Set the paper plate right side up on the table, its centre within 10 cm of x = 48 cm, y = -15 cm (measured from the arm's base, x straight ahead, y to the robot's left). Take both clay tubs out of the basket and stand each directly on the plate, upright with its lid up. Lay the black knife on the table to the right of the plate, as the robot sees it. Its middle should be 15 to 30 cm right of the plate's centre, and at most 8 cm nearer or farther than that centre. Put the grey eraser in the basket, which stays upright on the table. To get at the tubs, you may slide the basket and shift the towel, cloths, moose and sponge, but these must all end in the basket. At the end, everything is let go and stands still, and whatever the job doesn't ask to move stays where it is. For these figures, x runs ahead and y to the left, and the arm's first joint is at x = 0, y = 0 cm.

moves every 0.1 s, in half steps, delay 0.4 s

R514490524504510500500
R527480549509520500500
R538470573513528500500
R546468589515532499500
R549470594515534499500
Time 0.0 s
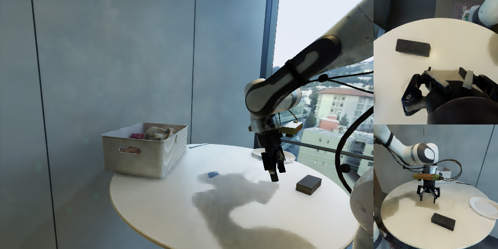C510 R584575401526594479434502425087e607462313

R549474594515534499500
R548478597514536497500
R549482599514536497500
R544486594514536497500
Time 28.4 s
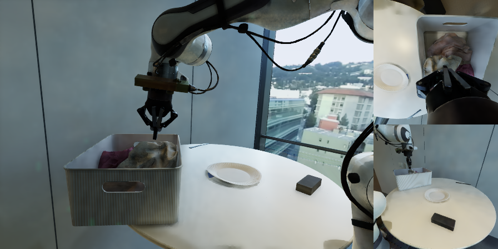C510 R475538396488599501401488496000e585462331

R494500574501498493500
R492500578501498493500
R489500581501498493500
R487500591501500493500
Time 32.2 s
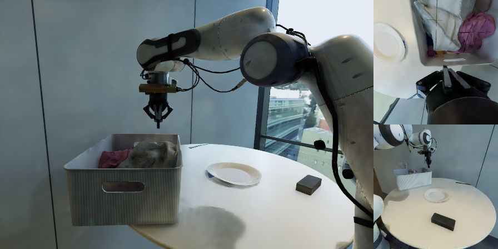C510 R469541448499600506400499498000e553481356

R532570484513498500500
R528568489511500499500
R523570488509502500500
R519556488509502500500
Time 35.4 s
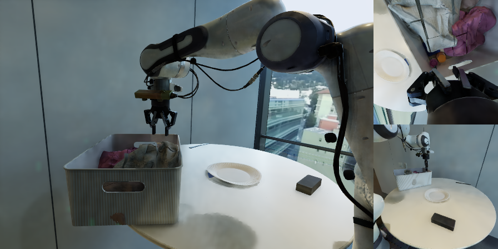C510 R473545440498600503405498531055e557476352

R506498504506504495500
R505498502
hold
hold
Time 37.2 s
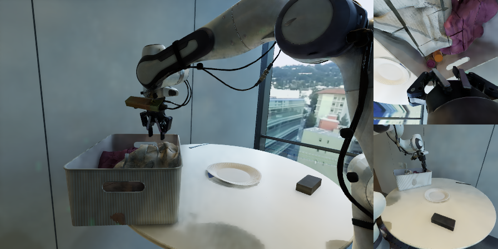C510 R471554436498597524410488543055e562471344

R502570508
R498574514
R497564517
R497554517
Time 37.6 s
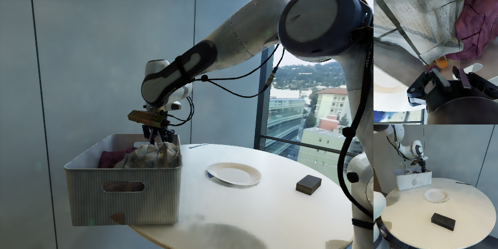C510 R472564436497597524410487543055e562471344

R496542515
R495534513
R495530512
R495526509
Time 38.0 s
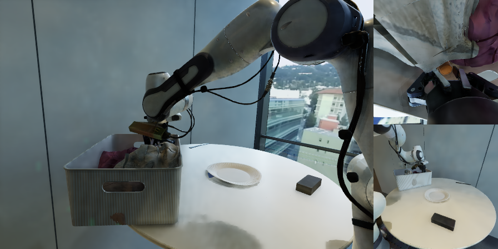C510 R473573437498597524410487542055e559472345

R495520507
R496512504
R496508504498502505460
R496506504498502505460
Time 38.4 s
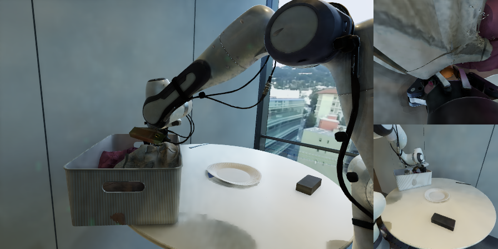C510 R473577438498597525410488542055e558474346

R496506504498502505460
R496506504498502505460
R495506503497502504460
R496506500497500504460
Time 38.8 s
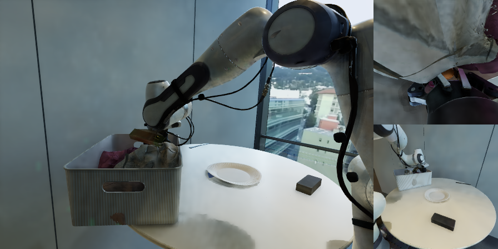C510 R472578438498597525410487542048e557474347

R496506500
R496506500
R496504500
R496504500
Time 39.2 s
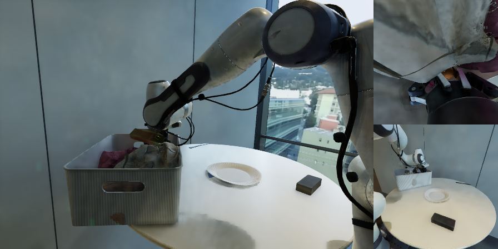C510 R472578439497597524411487543048e557474347

R496494500
R495482498
R496462497
R496440496
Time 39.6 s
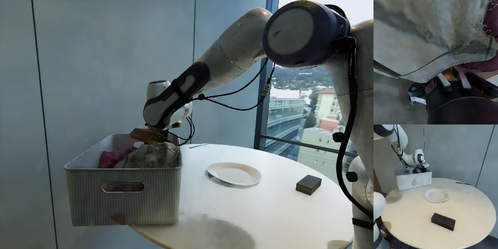C510 R472578439497597524411486543048e557474347

R497416495
R501398493
R506370486
R511352477
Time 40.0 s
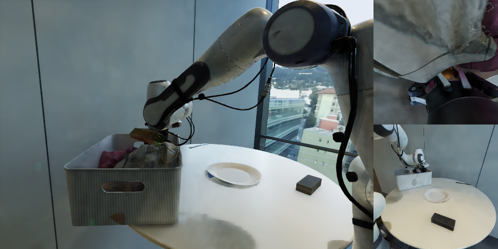C510 R472578439496597524411486543048e558474347

R511338472
R512334470500496496490
R513334476501496493490
R514338482501496493490
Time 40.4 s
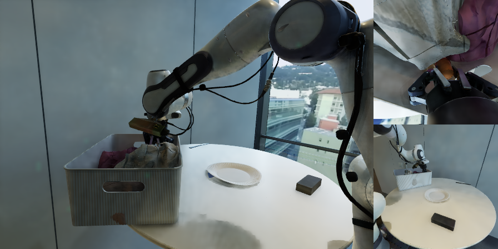C510 R471564439495597524412484544048e561472345

R514382488501496493490
R513428494503496492490
R513466494502496490490
R511484495502496490490
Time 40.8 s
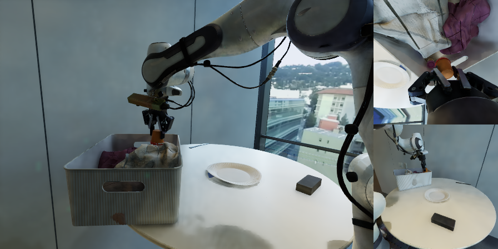C510 R471541436494597523412483545048e566469343

R511486495502496490490
R510486497503496492490
R508486498503496492490
R505488502
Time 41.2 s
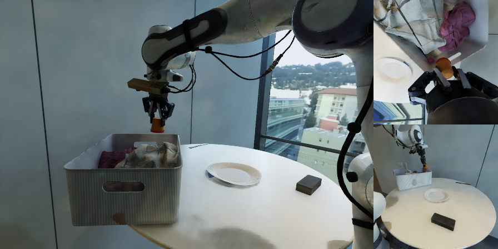C510 R471534436493597524412483545048e567468342

R504492503
R502496504
R502500504
R502504504
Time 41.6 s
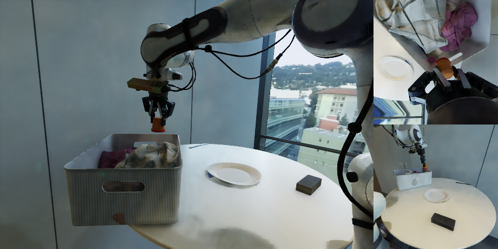C510 R472533435496597524411486543048e567468342

R499504503
hold
hold
hold
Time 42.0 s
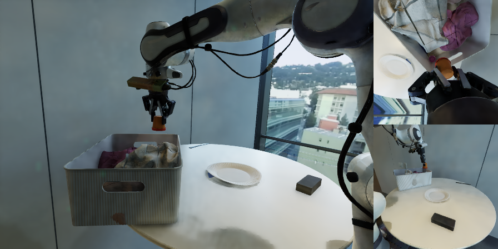C510 R472532435497597524411486543048e567468342

hold
hold
hold
hold
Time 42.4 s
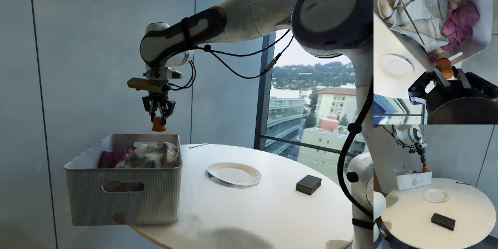C510 R472532435497597524411487543048e567468342

R528500506495504507490
R556498515489510514490
R582500517484514521490
R572500507484510521490
R576498500483510524490
R576500496482510527490
R582502495481512529490
R565504492486510525490
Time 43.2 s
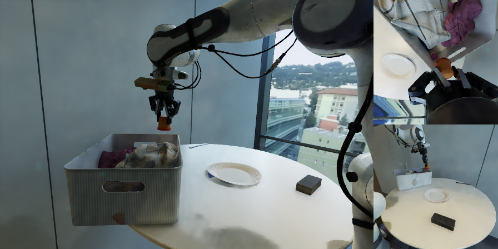C510 R481532441495598521414485549048e570467342

R568506493486510527490
R570508492485512528490
R579510497482514531490
R564506495486512525490
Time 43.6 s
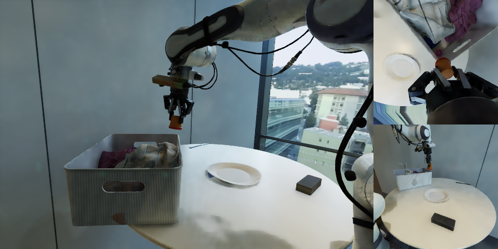C510 R494532444487598514419481555048e578465341

R565508497486512527490
R565512497485514528490
R573516499482516531490
R556512497488512526490
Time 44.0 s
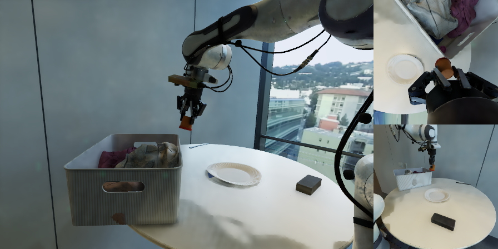C510 R506533447479597508425479562048e584463340

R559514498486514527490
R558516496486516529490
R564520499482518531490
R573526504483518533490
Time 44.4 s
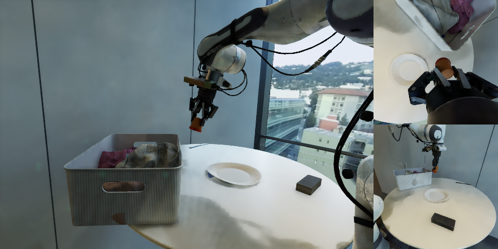C510 R517536450470595503431477568048e588463340

R578528504481520534490
R574528501480518532490
R574530501478518533490
R572534505477520531490
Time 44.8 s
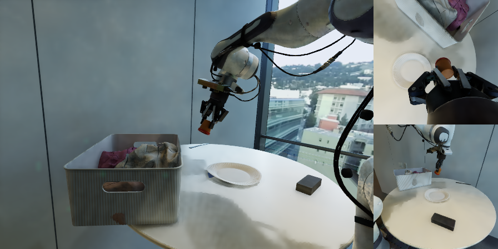C510 R526539452461592499438475575048e591463340

R569538508479520530490
R569540513479520530490
R568540516479520530490
R569540517479520530490
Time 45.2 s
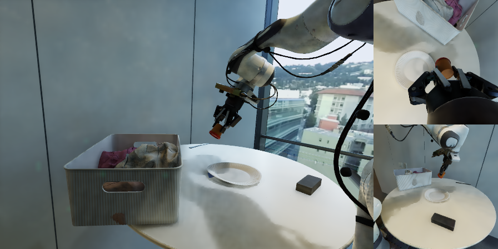C510 R539543454448586495449474582048e593463342

R571540521478520529490
R572538525478520529490
R571534530480520528490
R572536533480522528490
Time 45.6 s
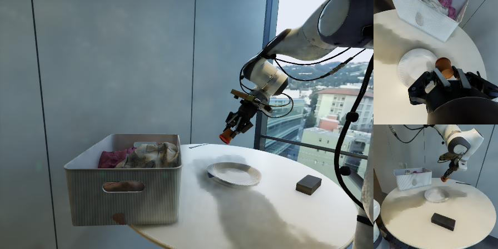C510 R551550456437578492460477588048e593464347

R573536535480522528490
R573536535480520528490
R576538536480520528490
R579538539480520528490
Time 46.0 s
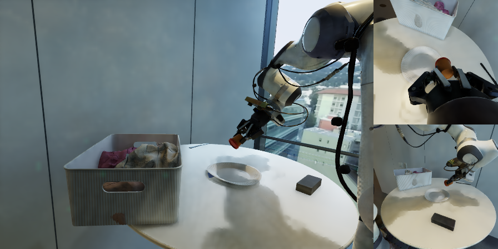C510 R563556458427568491471482594048e591468355

R579538539480522528490
R571544536480520528490
R561544533484518526490
R546542531486516522490
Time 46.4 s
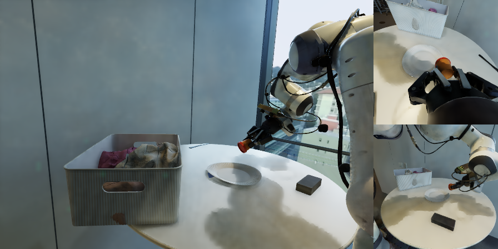C510 R575562461419558492481488597048e591474366

R533532526489512519490
R518528522492508515490
R509522518496506511490
R503518516498506510490
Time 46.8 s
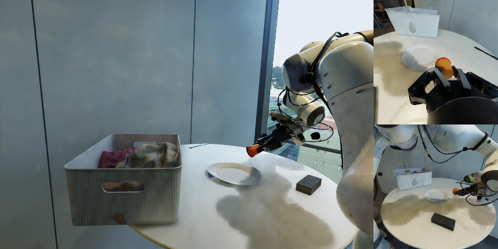C510 R586569465413549494490495599048e593481376

R502514513499506507490
R504512512500506509490
R505510511500506509490
R505512511500508509490
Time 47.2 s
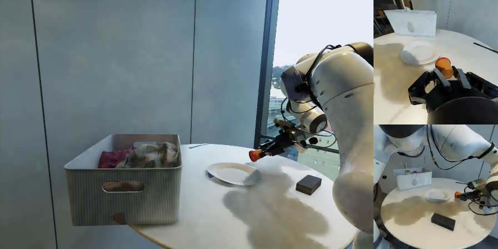C510 R588574466412547494491497600048e595486381

R506512513500508509490
R504506512499508507530
R504506512499508507530
R504506512499508507530
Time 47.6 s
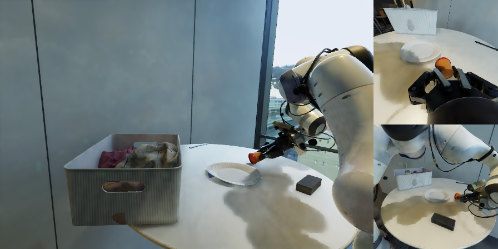C510 R588577466412546493491497600048e595488382

R504504512499508507522
R504502512499508507512
R505502511499508507500
R504502509498506505500
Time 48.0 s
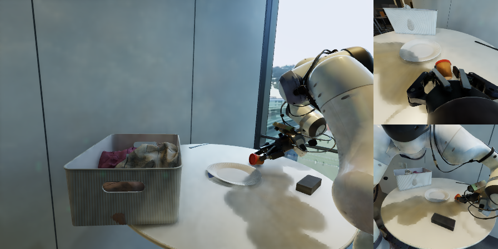C510 R588578466411546493491497600065e595488383

R505502506
R500500504
R497498504
R496498502
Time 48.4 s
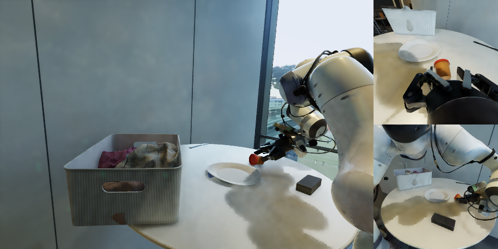C510 R589578467410544495493497600078e596489383

hold
hold
hold
hold
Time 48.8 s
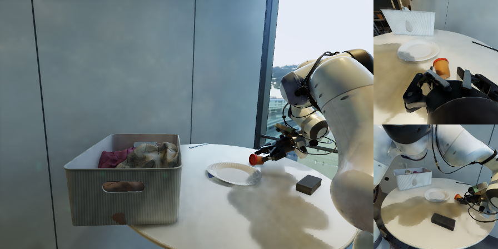C510 R589578467410543496494497600078e597489383

hold
hold
R498502496503500483500
R497502495505498469500
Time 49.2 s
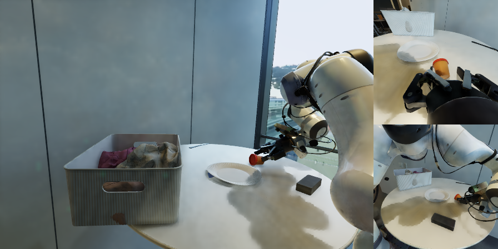C510 R589578468410543496494498600078e596489383

R495502494506496454500
R490496485506496448500
R491492478507496447500
R493492472508498449500
R497494468508498449500
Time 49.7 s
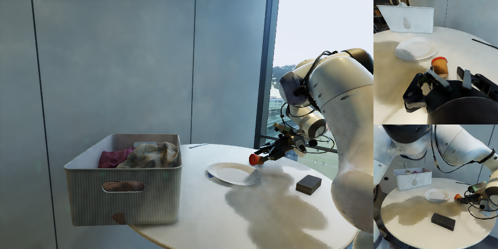C510 R589580470417555496493497600078e593486381

R499496467507498450500
R498496465507496452500
R499496467507496452500
R499498467509496451500
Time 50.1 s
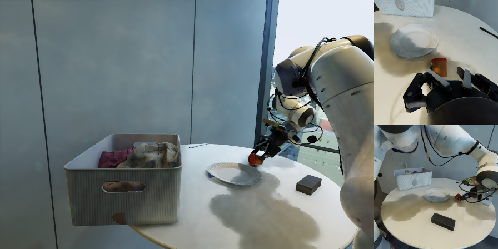C510 R588580471432574497491496599078e587481374

R499498467509494451500
R497498468507494452500
R497498468508494454500
R498498470508494454500
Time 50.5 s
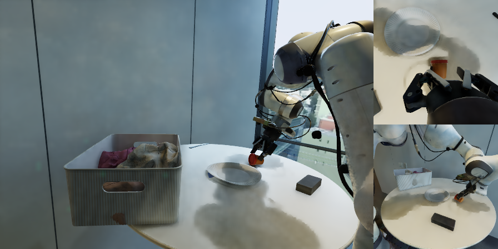C510 R588580470454589499489495599078e582475366

R498498470508494454500
R499498471508492454500
R500500473508492454500
R501502475508492454500
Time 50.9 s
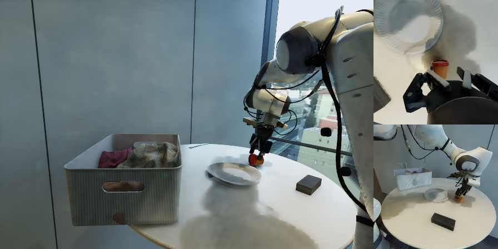C510 R587580469483599502486496599078e579471358

R502502477506492454500
R501504479506490454500
R505504482506490454500
R506506486507490452500
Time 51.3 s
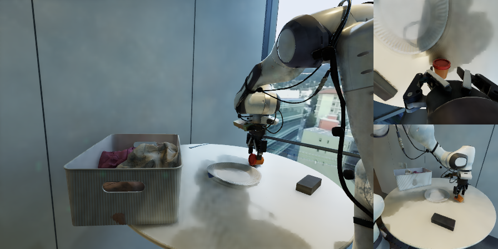C510 R587579468506600505484496599078e576469354

R510508488507492447500
R512510492507492445500
R513510496507490445500
R516512497503492456500
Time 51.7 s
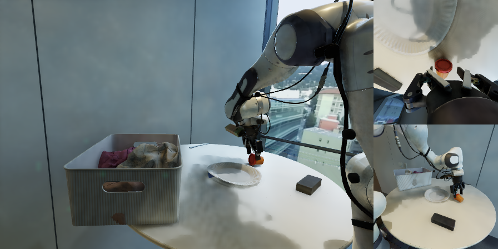C510 R586579466531595509481497598078e570470350

R518514496502492468500
R521514497498494479500
R520514499498494487500
R516508501498494492500
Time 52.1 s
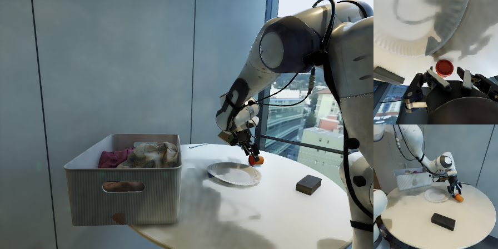C510 R585580466550586512480498598078e562473349

R512502501500492496500
R510500502499492498460
R509500500499492498460
R510500497497492499460
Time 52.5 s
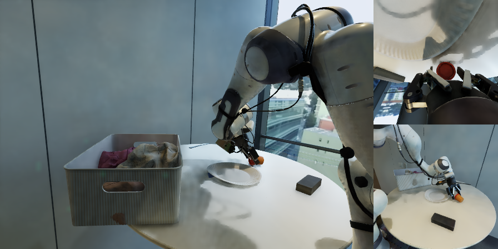C510 R586583465556582512480499598078e556476350

R510500497497492499460
R509500496497494499460
R506500495497494499460
R504500494496496502460
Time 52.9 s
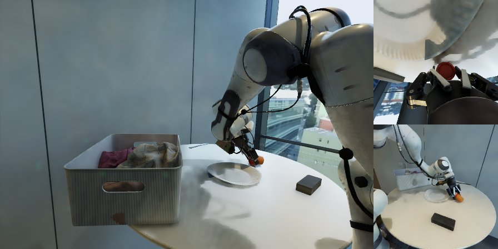C510 R586583466557581513479499598058e555477350

R499500494
R497500495
R497500495
R496500496
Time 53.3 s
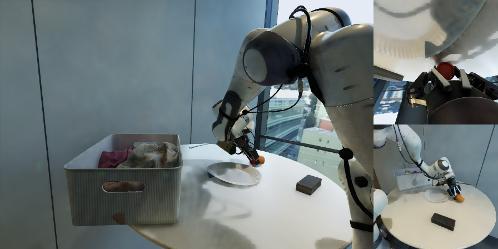C510 R587583466558580514478499597058e555476350

R496474497
R496446497
R497420499
R496404497
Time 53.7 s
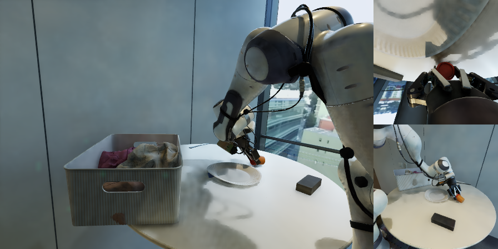C510 R587583465557581514477500597058e557475349

R495422498
R496448500
R496470500
R496480502
